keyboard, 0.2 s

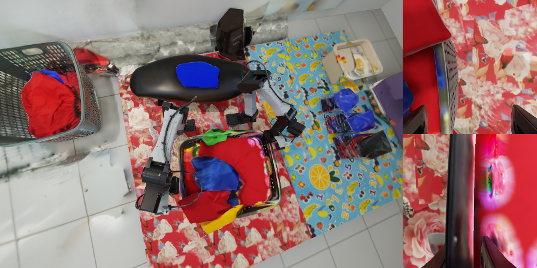R 512 841 103, -9 82 -56, -95 -24 -21, 22. L -53 702 -126, 14 92 -36, -99 12 -7, 69. Camera 1160, 13 98 17, 99 -13 0

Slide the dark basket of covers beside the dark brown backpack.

R> r6 s4 x22 L> d1 r1
